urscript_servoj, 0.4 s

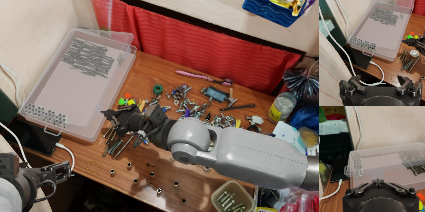R joints -6 52 -44 102 70 -25 16, 586 97 84, 60 66 -46, 74 -68 -1, 0. L joints 97 21 -72 -135 -147 30 -59, 420 225 194, 57 -6 -82, -14 -99 -3, 89. Camera 125 22 914, 48 -9 -87, -19 -98 0
servoj([-0.1048, 0.9074, -0.7753, 1.7735, 1.2295, -0.4369, 0.2798]) # right
rq_move(255) # right
servoj([1.6892, 0.3595, -1.2646, -2.3532, -2.5739, 0.5237, -1.0369]) # left
rq_move(0) # left

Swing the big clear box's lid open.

servoj([0.0284, 0.9789, -0.7344, 1.7719, 1.3264, -0.5116, 0.3284]) # right
